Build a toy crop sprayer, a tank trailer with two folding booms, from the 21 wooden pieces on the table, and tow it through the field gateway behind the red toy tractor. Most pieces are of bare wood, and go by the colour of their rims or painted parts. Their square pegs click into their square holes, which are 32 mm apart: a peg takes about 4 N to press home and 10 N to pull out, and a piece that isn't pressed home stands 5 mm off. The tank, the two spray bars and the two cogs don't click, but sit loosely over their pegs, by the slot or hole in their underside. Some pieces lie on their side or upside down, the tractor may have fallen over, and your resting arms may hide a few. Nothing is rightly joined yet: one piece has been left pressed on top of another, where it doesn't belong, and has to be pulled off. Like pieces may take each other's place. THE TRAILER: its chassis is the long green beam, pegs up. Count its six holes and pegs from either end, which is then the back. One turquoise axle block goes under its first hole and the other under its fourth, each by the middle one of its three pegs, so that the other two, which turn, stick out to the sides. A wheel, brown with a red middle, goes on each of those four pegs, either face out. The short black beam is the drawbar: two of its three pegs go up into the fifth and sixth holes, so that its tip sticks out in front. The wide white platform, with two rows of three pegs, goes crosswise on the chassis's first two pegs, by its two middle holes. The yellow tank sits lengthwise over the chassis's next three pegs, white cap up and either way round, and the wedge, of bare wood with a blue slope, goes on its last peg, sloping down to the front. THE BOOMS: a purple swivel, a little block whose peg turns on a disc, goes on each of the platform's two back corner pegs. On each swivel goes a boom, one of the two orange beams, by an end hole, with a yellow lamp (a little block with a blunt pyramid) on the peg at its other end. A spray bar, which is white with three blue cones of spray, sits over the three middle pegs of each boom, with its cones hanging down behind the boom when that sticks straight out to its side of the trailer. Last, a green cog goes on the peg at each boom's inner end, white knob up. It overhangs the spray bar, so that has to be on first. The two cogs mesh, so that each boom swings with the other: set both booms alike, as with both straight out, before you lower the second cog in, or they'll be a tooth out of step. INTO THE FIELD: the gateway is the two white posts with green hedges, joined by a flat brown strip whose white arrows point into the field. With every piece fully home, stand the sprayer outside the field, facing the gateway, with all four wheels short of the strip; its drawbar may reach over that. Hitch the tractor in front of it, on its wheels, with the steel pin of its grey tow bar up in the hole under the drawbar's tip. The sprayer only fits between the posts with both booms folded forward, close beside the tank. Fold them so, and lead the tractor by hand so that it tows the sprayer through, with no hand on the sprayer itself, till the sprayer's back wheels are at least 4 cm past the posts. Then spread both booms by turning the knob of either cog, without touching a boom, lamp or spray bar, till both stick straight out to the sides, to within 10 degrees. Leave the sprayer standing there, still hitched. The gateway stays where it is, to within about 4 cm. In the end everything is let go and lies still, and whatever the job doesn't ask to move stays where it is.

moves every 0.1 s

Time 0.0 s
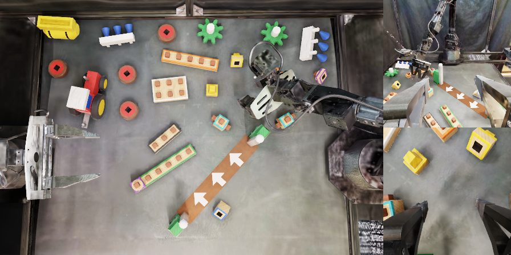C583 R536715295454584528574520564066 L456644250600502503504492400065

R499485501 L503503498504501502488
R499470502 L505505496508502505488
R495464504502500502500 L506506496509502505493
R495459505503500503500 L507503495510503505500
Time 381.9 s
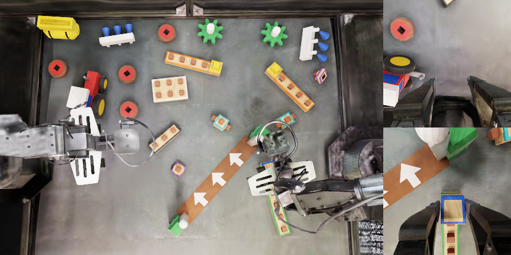C583 R549710244495596528597497525030 L448685256500600502516502401045

R502498499 L499503499
R502498499 L499503500
R502498498 L499502500
R502498498 L499502500
R502498499 L499503500
R503498499 L499503499
R502499498 L499503500
R502498499 L499502499
R502498498 L499503500
R503498499 L499503500
R502498499 L499503499
R502498499 L499502500
R502498499 L499503500
R502499496499500501490 L499503499
R502500494498499502490 L500502499
R503502494 L499503500
R503504497499500500490 L499503499
R502503498 L499503499
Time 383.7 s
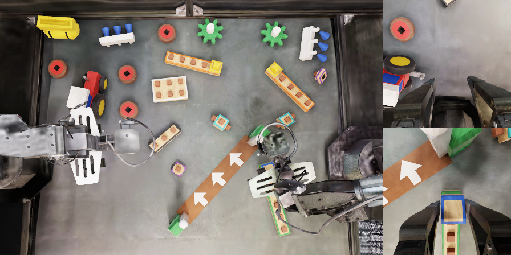C583 R549711243494596528597498526030 L448685256500600502516502401045

R503503499 L499503500
R502502499 L499502500
R501502498 L499503501
R502503498 L499503499
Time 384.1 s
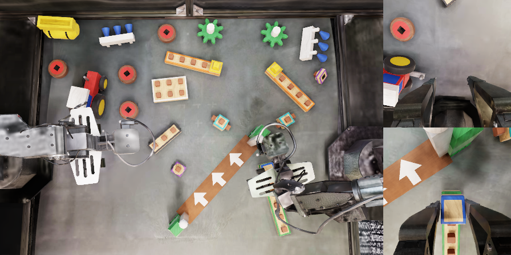C583 R549712243495596528597498526030 L448685256500600502516502401045

R503503499 L499502500
R503504499 L499503500
R503503499 L499502500
R503502499 L499502500
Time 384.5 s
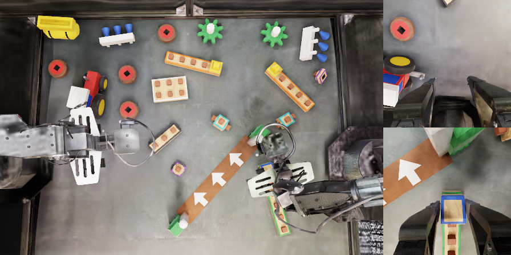C583 R549713243495596528597498526030 L448685256500600502516502401045

R503500499 L499503500
R503501499 L499503500
R503501500 L500503499
R503500500 L499503500
R503500499 L499502500
R503500499 L499503500
R502500499 L499503499
R503500499 L499503500
R503500499 L499503499
R503500500 L500502499
R502499498 L500502500
R503500500 L499503500
R503500499 L498504500
R503500499 L499502500
R502500499
R503500499
R503500499
R503500499 L499502499
R503500499
R503500499
R503500499
R502502500500501501490
R503503500500501502490
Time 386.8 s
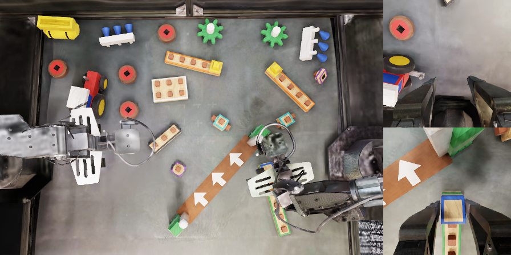C583 R549713243494596528597499526030 L447685256499600502516502401045

R506507498499502501490
R507509496498503499490
R511511495497504497490
R513513494497504496490
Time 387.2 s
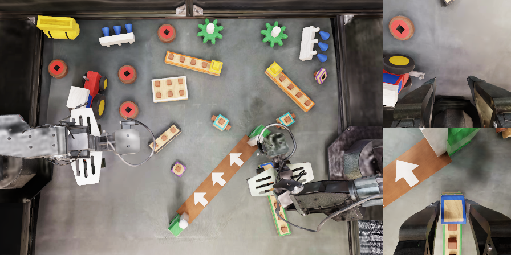C583 R549715243494596528597499524031 L447685256499600502516502401045

R511511495497504497490
R510510495497503497490
R511511495497503497490
R511510494497503497490
R510510495497503497490
R503503496499501500490
R497496498500499502490
R498497498
R499498498
hold
